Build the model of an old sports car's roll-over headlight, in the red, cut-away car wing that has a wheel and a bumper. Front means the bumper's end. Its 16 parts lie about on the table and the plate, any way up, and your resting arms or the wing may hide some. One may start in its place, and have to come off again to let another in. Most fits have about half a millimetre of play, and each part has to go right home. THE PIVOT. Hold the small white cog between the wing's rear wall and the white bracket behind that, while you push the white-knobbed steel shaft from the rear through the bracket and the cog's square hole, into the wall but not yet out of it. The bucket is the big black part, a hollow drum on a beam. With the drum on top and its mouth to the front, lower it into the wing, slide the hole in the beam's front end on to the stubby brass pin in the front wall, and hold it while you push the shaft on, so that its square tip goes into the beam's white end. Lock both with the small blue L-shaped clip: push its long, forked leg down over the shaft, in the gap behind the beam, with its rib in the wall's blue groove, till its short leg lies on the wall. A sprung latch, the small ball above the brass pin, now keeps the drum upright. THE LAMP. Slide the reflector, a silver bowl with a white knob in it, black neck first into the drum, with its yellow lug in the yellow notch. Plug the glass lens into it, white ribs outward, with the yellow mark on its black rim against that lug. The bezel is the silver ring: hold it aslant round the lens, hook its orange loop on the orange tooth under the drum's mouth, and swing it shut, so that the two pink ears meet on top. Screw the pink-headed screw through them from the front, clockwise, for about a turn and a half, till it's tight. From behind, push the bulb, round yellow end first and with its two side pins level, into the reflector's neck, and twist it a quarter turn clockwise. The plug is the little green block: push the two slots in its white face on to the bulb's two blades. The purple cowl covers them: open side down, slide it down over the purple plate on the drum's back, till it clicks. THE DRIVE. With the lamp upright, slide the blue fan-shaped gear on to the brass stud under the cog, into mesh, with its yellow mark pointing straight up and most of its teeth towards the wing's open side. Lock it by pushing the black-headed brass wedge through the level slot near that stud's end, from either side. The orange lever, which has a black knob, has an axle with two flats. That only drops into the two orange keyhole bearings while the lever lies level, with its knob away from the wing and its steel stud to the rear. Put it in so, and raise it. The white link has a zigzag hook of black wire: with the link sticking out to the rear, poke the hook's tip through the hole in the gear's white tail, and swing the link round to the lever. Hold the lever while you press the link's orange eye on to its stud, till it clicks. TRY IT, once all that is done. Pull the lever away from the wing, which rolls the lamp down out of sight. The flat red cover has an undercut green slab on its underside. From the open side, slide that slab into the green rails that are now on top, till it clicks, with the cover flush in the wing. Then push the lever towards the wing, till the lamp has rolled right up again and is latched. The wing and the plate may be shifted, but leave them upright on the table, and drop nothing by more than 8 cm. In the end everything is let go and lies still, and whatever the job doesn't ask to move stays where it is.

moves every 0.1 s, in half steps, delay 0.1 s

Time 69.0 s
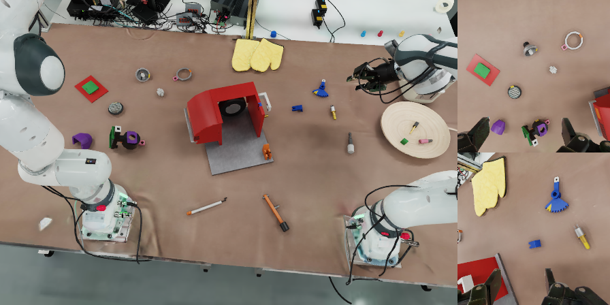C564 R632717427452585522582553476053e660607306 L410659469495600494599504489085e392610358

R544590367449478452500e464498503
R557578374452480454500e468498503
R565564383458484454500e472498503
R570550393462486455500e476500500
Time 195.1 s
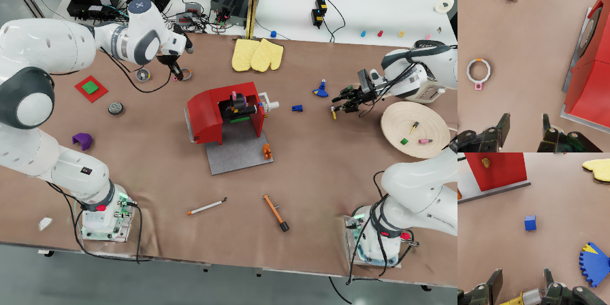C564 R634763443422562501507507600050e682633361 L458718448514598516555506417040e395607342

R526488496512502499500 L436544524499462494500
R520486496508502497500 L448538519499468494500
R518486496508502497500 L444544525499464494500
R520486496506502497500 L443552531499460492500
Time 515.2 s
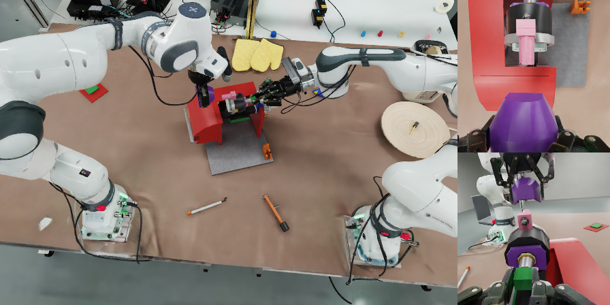C564 R533717417407526474474506596022e687656375 L487702405499600501524501403065e397607330

R492504503
R492504503
R492504503
R492504503
R492504501
R492502501
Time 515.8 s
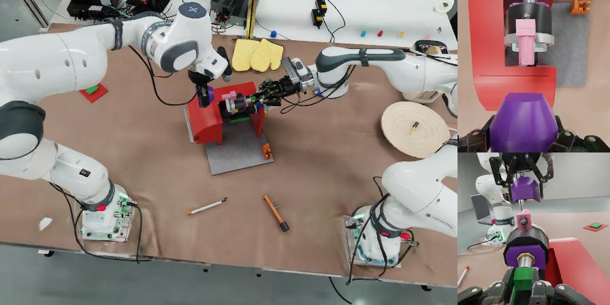C564 R533717417407526474475506597022e687656375 L487702405499600501524501403065e397607330

R492502501
R492502501
R492502501
R492502501
R489500495500498500490
R489496491 L502500498
R487496489
R485494487498498502490
R489496491
R491498495
R496498498500500500490
R500500502
R500500502500500500518
R500500502500500500518
R500500500500500500518
R502500500500500500512
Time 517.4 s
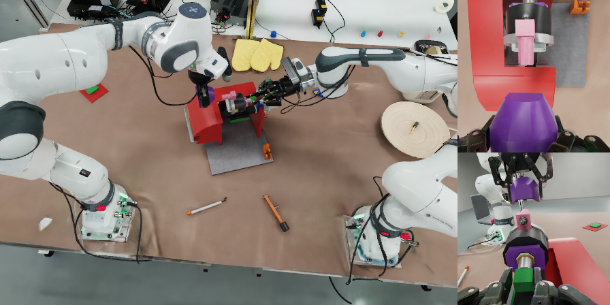C564 R533717417407526474475506597039e687656375 L487702405499600501524501403065e397607330

hold
R506500501
R506498503
R506498503
R506500503
R506500501
R508500501
R508500501
R508500501
R518496504
R531492507
R556488515
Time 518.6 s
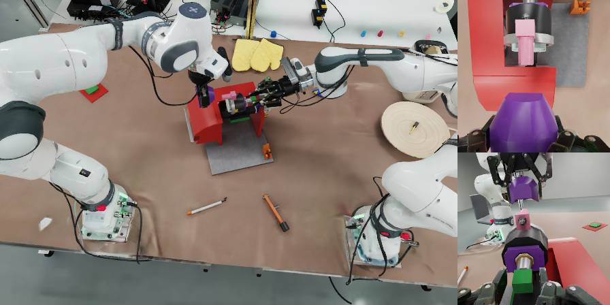C564 R533717417407526475475506597039e687656375 L487702405499600501524501403065e397607330

R580484519
R599488527507494493516
R607496532515492487516
R589500524515492485516
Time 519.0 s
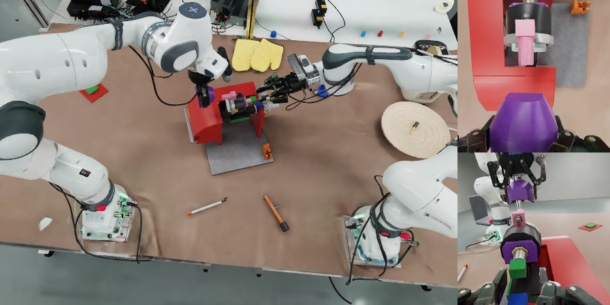C564 R541716422406526476476505597045e691656373 L487702405499600501524501403065e397607330

R583514524520488476505
R581526527525486470500
R575530525525486468500
R581532533527486465500
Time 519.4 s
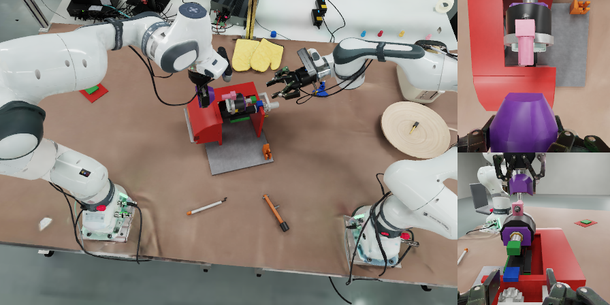C564 R551717428409533476473497596056e693652369 L487702405499600501524501403065e397607330

R590534536531484463500
R583532532527484465500
R588534536529484465500 L506486501496502496490
R590534538531482465500 L512472503491502493490
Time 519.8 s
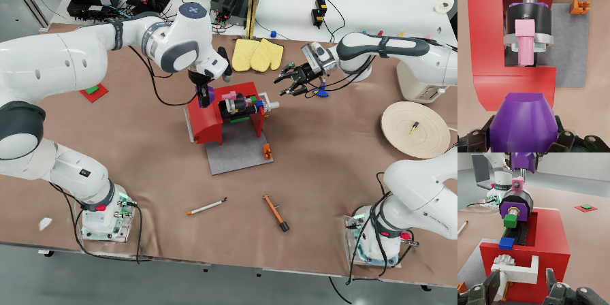C564 R560721434415547477468489594056e691646367 L487702405499600501524501403065e397607330

R579532533527482467500 L516466503491502491490
R582530535529480467500 L539462510487502489490
R584532538531478465500 L559462513483504492490
R577526533527480469500 L562470514483506492490
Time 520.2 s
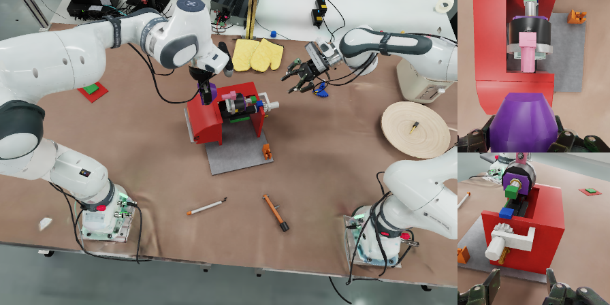C564 R570726441423560479461482590056e688642366 L490698406503600500526499403065e397607331

R580526535527480469500 L580482521482506496490
R582524535527480467500 L597496523482504498490
R581524533525480468500 L603506523480504500490
R584522534525478468500 L607516528484502501490
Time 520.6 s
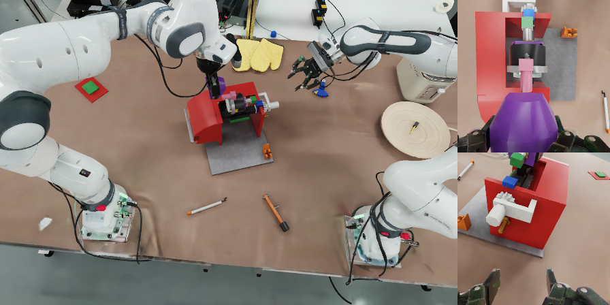C564 R578730447432571482453476585056e685640365 L499693407507600496525495403065e400608336

R584522534525478468500 L608524534488502505490
R584520534525478468500 L602526539491500507490
R586520534525478466500 L602534539495500511490
R588518534525476466500 L600540541499500512490
